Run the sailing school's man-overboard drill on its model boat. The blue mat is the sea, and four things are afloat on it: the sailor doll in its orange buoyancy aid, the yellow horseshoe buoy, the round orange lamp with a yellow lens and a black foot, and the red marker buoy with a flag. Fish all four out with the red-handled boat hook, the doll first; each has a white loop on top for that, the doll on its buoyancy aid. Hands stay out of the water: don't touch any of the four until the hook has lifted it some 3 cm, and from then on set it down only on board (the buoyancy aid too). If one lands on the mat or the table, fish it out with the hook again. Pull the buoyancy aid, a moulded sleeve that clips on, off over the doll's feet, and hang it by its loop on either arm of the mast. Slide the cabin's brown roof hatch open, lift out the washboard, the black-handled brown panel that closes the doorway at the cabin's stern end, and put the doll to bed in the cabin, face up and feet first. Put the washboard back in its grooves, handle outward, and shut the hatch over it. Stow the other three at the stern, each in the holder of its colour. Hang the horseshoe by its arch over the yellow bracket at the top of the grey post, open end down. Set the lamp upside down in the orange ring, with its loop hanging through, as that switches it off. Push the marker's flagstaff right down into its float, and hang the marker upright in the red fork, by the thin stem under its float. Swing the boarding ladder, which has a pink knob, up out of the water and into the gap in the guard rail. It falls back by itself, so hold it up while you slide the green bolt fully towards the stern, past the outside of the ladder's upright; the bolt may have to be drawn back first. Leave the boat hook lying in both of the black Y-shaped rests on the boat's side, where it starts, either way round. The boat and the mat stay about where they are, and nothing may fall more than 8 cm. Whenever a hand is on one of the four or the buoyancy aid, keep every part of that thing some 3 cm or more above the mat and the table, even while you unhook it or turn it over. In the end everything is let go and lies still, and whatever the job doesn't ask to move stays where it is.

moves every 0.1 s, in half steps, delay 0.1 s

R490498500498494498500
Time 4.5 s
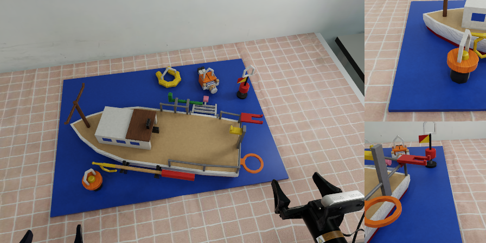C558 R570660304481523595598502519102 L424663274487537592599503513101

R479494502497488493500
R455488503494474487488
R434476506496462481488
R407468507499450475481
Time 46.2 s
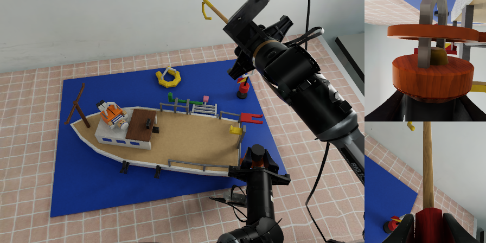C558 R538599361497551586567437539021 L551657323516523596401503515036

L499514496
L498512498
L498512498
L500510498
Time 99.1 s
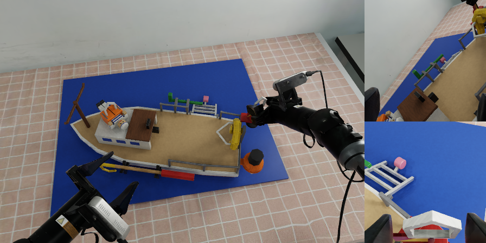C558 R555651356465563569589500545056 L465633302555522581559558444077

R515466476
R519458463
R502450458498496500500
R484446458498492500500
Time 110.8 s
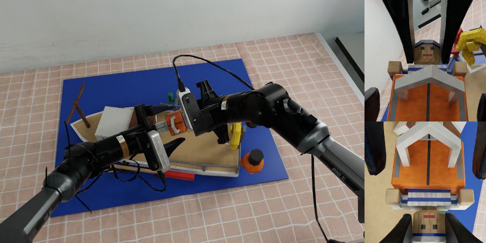C558 R508635340451578540464441572024 L494638336579526555532560426077

L497502507
L497502507
L495502507500496500460
L495502505498496500460
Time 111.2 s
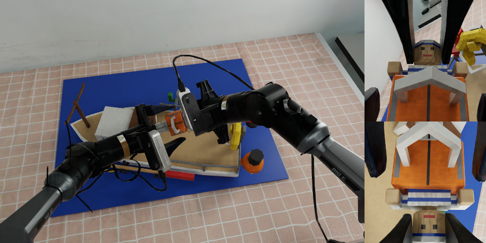C558 R508635340451578540464441572024 L494638336579526556532560427063

L497502504498496500460
L498502502498498502460
L498502502498498500460
L496502501500498500460
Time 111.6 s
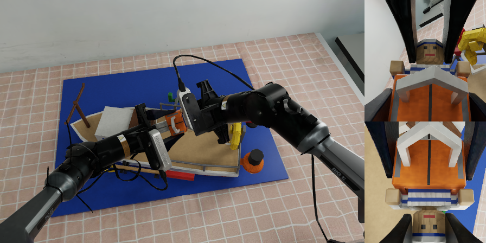C558 R508636340451578540464441572024 L494638337578526556533560427053

L496502501
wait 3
R502498500 L496502499
R504498501 L494504499
R508496502 L488504498
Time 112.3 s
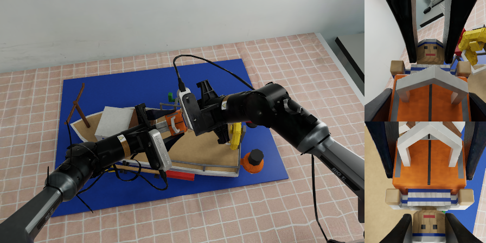C558 R509636340451578540464441572024 L494638337578526557533560427053

R514494501 L484506499
R520492502 L478506496
R524492503 L474508495
R534488504 L467512494
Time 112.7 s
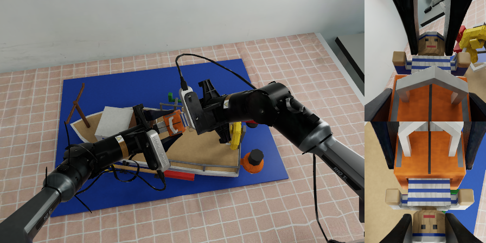C558 R510635341451578540465441572024 L492639337578526557534560427053

R538488503 L463512491
R544486502 L458512488
R549486501 L452512485
R544490502 L461508482
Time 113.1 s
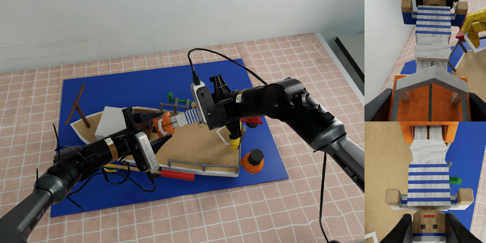C558 R517632342451577540465440572024 L484642337576527559535559427053

R535492501 L471506482502506500490
R521502498496502499490 L479498482504500501490
R509512498494508501490 L481492482506494499490
R501526496487522504490 L465488483510478500490
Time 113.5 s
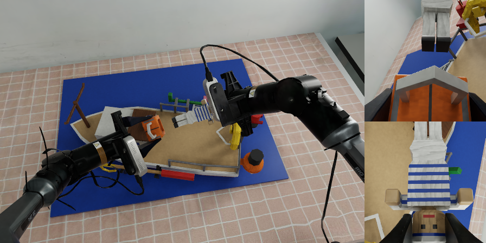C558 R521632342451578540466441573024 L479644335575528560535560428053

R497538495480534506490 L445488487513464498490
R492548498478548510490 L421488489514448503490
R489556502475556514490 L407490488513438505490
R489562504475560515490 L396492488511434508490
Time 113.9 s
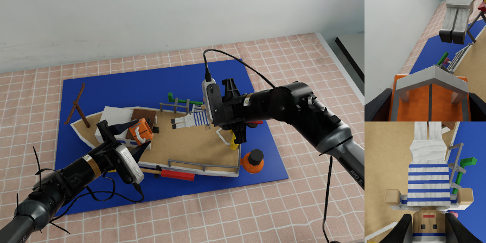C558 R521639340457581540487451586024 L467643332556525579551565444053

R489566504476562518490 L393496485508434510490
R487570504476562518490 L397500482502440511490
R485570503478562520490 L400504481496442511490
R485564503482556519490 L406508480488448508490
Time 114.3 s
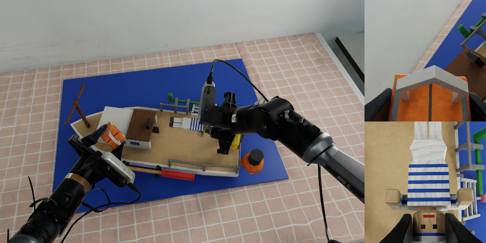C558 R519650338463583542523465591024 L449644328521528594563569465053

R487556504484550517490 L410512479483452503490
R489542504489536514490 L416516482477456494490
R491530506494526509490 L422520483474460487490
R495518507499512504490 L427518490470462474490
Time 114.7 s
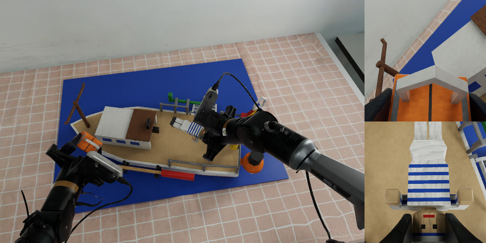C558 R518658336467584543547475585024 L435650324496542591572564473053

R497510507 L429512499472464466490
R497506506 L437510508474468456490
R497504506 L444512516475470450490
R499504506 L454514528478476445490
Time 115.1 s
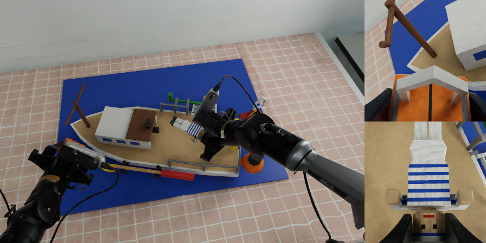C558 R518658336467584543550476583024 L424654323491560580589541479053

R499504506 L463512536481480441490
R499504504 L478504543490490447490
R500504502 L486500542497492451490
L491498535501496465490
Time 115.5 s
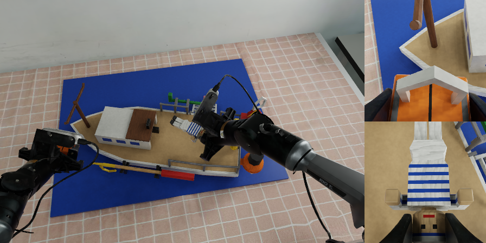C558 R518659337468584544549475583024 L420657328505568573599508486053

L494496529505498476490
L494494519504500489490
L493492513
L494492509
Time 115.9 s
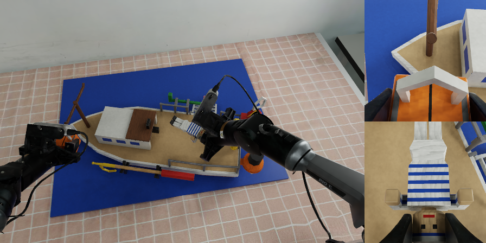C558 R518659337468584544549475583024 L419658330511567574599498487053

L493492507
L491492506
L491494506
L493494507
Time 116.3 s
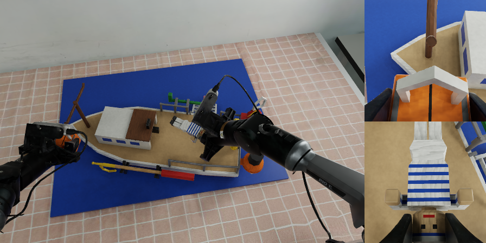C558 R518659337468584544549475583024 L419657331511566574599498487053

L495498503
hold
hold
hold
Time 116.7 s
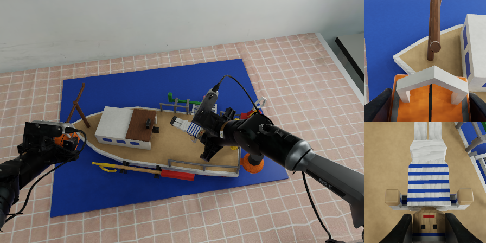C558 R518659337468584544549475583024 L418657331511566574599498487053

L500500508
L503500517
L506498532502500500490
L512500543504500499490
L513500547
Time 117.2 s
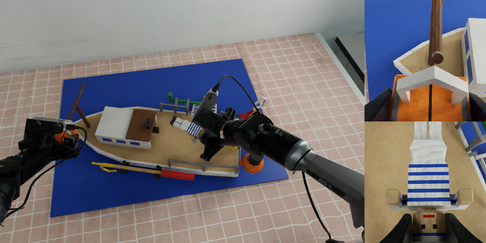C558 R518659337468584544549475583024 L419657335511566575599498487053

L512500543
L510500532
L508500524
L506500520
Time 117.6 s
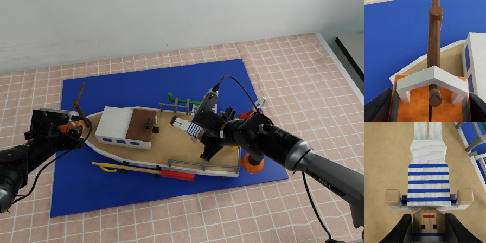C558 R518659337468584544549475583024 L420658341511565575599499486053

L506502513
L506504509
L505508505
L506510503
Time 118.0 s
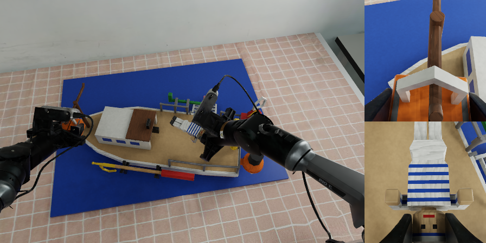C558 R518659337468584544549475583024 L420659343511565575599498487053

L506514503
L506518501
L507520497
L507520495
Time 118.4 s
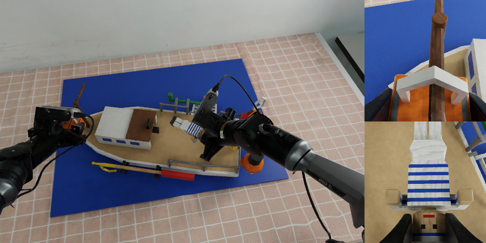C558 R518659337468584544549475583024 L420660344511564576599499487053

L507514495
L507512495
L507510493
L507510493
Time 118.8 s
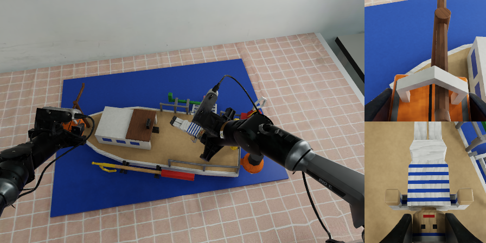C558 R518659337468584544549475583024 L419660344510564576599499487053

L507510493
L505506495
L502504498
L502500498
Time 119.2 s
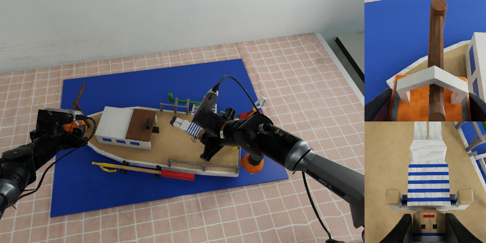C558 R518659337468584544549475583024 L420661343511565575599499487053

hold
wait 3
L500498500502500500523
L500498500502500500523
L500498500500500500519
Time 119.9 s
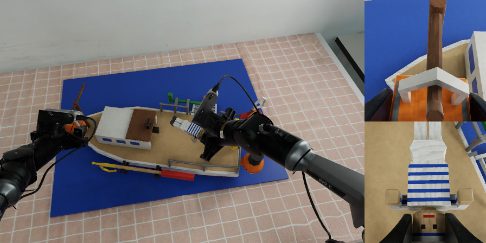C558 R518659337468584544549475583024 L420662343511565576599498488072

hold
hold
hold
L500496502
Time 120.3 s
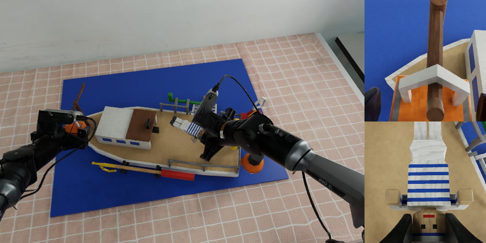C558 R518659337468584544549475583024 L420662343511565575599498488075

L499492494
L497488485
L494480466
L491478449
